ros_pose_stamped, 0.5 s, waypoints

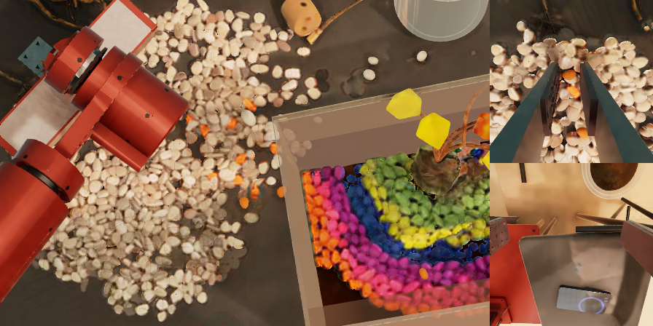R 315 -399 117, -1 3 -100, 0 -100 -3, 94. L 621 377 14, 23 28 -93, 77 -64 0, 16. Camera 242 45 1106, 27 14 -95, 4 -99 -13
right_pose: {position: {x: 0.3150, y: -0.3995, z: 0.1172}, orientation: {x: -1.000, y: 0.000, z: 0.003, w: 0.014}}
right_gripper: {position: 0.0940}
left_pose: {position: {x: 0.6209, y: 0.3766, z: 0.0143}, orientation: {x: -0.890, y: -0.419, z: -0.164, w: 0.078}}
left_gripper: {position: 0.0160}

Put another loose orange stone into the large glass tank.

right_pose: {position: {x: 0.3151, y: -0.3995, z: 0.1173}, orientation: {x: -1.000, y: 0.001, z: 0.003, w: 0.014}}
left_pose: {position: {x: 0.6228, y: 0.3792, z: 0.0165}, orientation: {x: -0.889, y: -0.418, z: -0.167, w: 0.079}}
